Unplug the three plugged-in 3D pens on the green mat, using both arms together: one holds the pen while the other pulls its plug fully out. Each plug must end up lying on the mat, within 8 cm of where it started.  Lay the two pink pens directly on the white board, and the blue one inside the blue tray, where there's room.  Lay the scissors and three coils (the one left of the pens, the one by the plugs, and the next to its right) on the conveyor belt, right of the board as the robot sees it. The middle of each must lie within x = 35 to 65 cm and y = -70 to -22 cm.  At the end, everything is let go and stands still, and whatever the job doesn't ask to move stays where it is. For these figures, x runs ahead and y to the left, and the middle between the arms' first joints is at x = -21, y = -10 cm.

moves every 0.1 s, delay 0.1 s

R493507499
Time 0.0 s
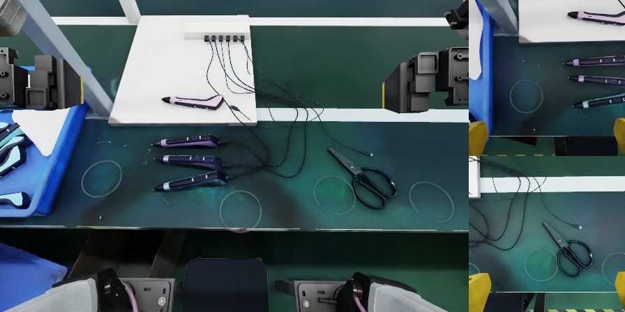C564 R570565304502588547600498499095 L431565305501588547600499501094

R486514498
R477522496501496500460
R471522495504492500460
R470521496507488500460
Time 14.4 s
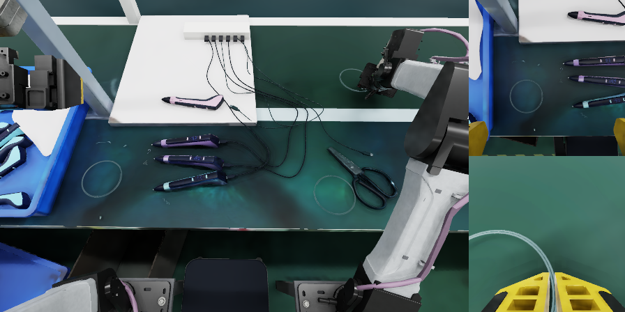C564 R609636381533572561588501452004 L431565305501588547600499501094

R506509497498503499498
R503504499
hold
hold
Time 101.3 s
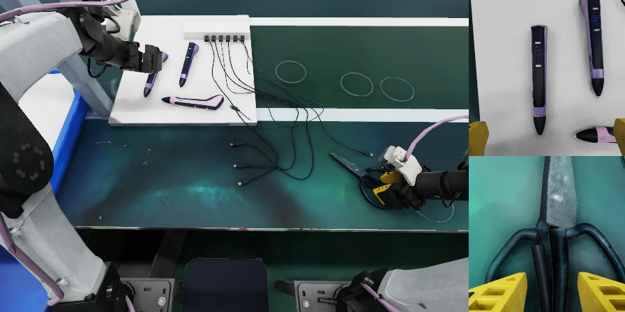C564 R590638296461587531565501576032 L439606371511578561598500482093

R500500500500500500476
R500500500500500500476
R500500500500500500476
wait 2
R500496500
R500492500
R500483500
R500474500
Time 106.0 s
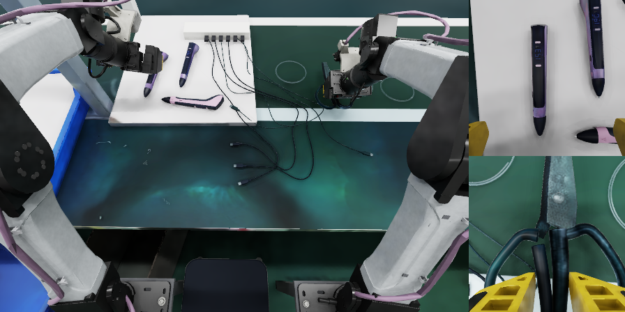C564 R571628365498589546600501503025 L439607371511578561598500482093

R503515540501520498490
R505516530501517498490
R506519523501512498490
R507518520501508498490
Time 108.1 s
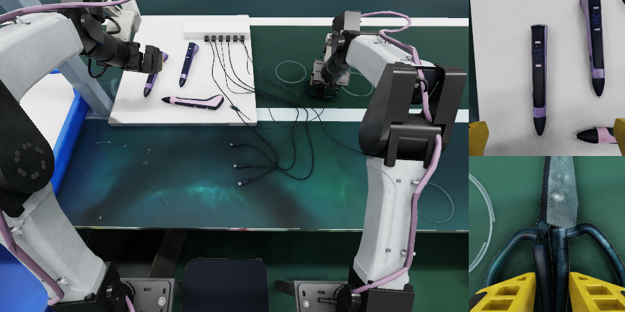C564 R570638383509589545598500482025 L439607371511578561598500482093

R501501502
hold
hold
hold
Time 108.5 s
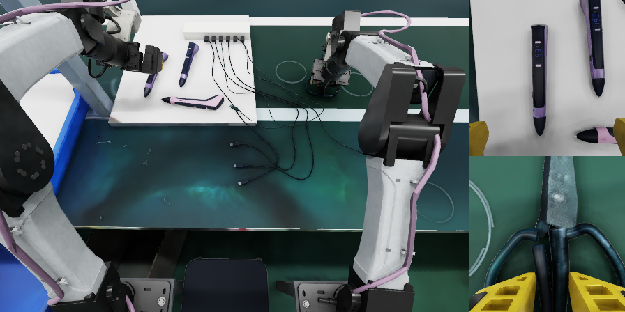C564 R571638384509588546598499481025 L439607371511578561598500482093

hold
R500501500500500500514
R500501500500500500512
R500501500500500500511
R500501497
R499500496
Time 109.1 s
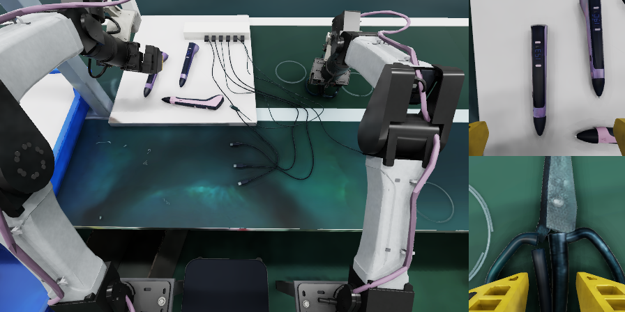C564 R571638385510588547598499481036 L439607371511578561598500482093

R499501496
R499492494
R499483491
R499471486
R498459481
R498447477500500501540
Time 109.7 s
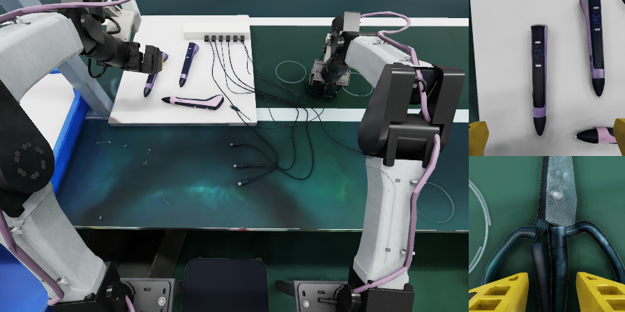C564 R571638383510589545598499481036 L439607371511578561598500482093

R498439477502500501540
R497440475503500501540
R497448471501500501520
R497458470500500501510
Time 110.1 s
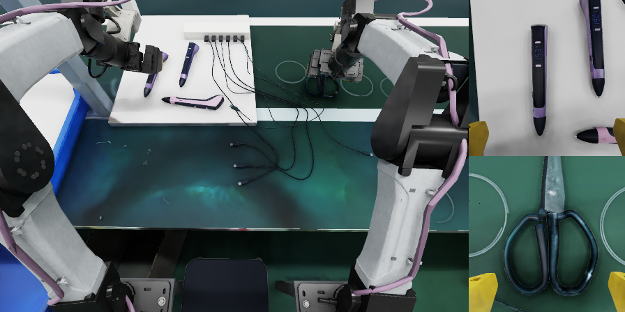C564 R570624378510588546598499481089 L439607371511578561598500482093

R497463471
R497473478
R497480485
R498485491
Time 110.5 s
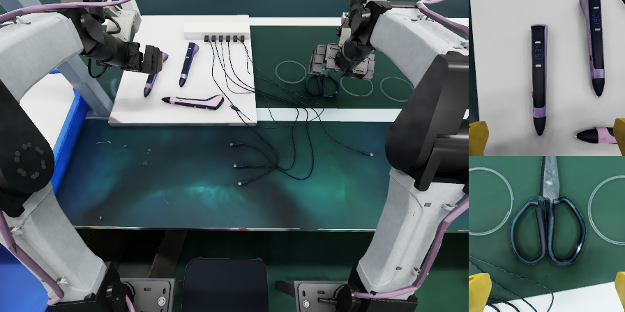C564 R570616372510588546598499481094 L439607371511578561598500482093

R498488492
R498487492
R498487492
R498487494
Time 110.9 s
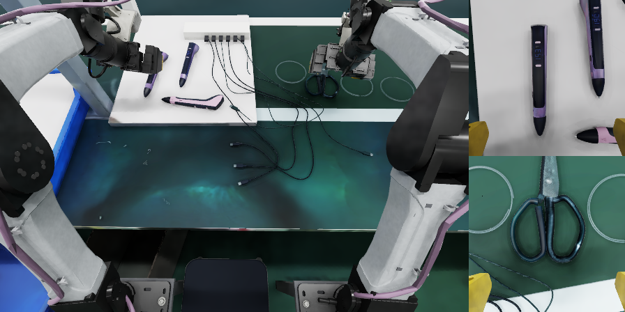C564 R570616371510589545598499481094 L439607371511578561598500482094

R498489497
R499493499
hold
R499502500
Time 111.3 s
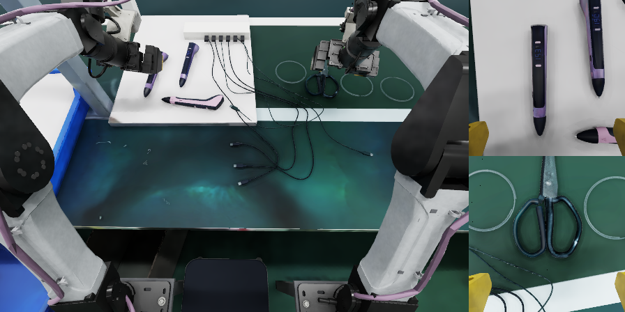C564 R570612370510588546598499481094 L439607371511578561598500482094

R499502500
hold
hold
hold
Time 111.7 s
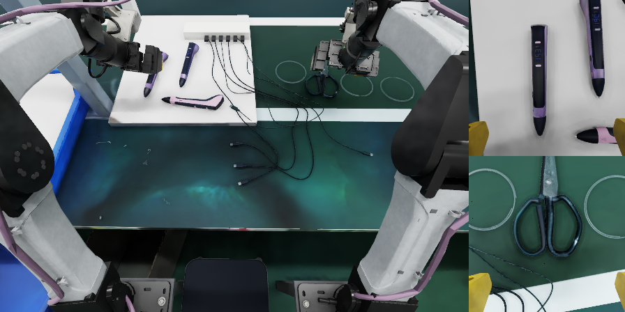C564 R570612370510588546598499481094 L439607371511578561598500482094

hold
hold
hold
hold
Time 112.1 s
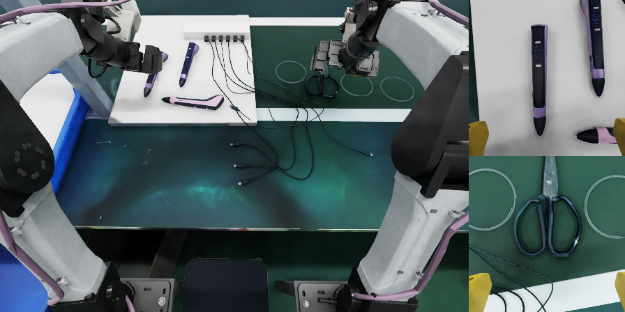C564 R570612370510588546598499481094 L439607371511578561598500482094

hold
hold
hold
hold
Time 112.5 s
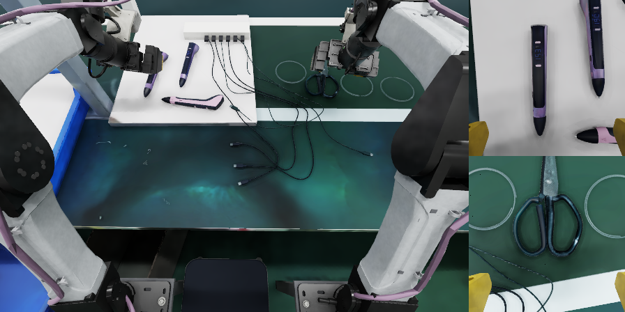C564 R570613369510588546598499481094 L439607371511578561598500482094

done
